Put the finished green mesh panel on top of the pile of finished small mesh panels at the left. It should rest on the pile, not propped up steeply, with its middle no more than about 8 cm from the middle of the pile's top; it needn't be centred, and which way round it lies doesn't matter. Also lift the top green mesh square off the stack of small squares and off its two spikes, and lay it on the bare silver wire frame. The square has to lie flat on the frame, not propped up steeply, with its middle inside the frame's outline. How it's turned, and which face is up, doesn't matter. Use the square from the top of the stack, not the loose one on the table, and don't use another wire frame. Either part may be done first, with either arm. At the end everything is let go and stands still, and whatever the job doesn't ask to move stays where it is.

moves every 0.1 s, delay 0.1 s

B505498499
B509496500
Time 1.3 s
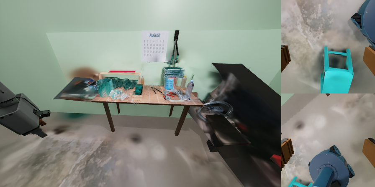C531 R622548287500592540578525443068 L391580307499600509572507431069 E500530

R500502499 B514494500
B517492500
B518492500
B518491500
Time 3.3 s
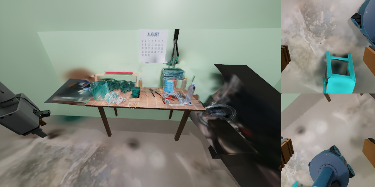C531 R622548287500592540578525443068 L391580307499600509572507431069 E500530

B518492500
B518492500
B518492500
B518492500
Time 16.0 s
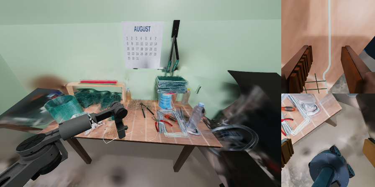C530 R622548287500592540578525443068 L461651343500600500543500410027 E500530

L500502500
L500502500
L500500500
hold
L500499500
L500499500
hold
L500500500500500500492
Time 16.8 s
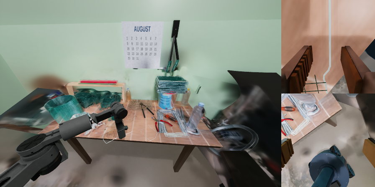C530 R622548287500592540578525443068 L461651343500600500543500410026 E500530

L500501499500500500492
L500501500500500500479
L500500500500500500481
hold
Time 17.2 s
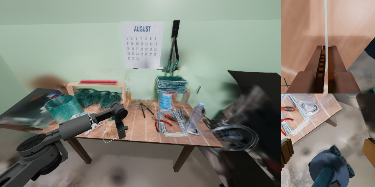C530 R622548287500592540578525443068 L461651343500600500543500410002 E500530

hold
hold
L500491500
L500482500
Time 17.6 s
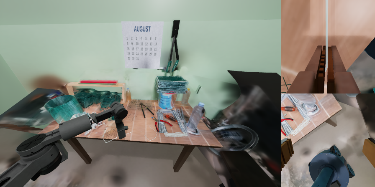C530 R622548287500592540578525443068 L462651343500600500543500410002 E500530

L500466500
L500453500
L499461501
L499474501
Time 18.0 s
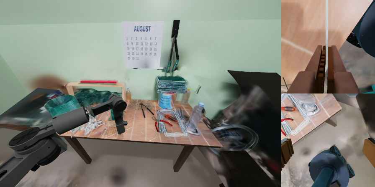C530 R622548287500592540578525443068 L462636343500600500543500410002 E500530

L500488500
L500497500
hold
hold
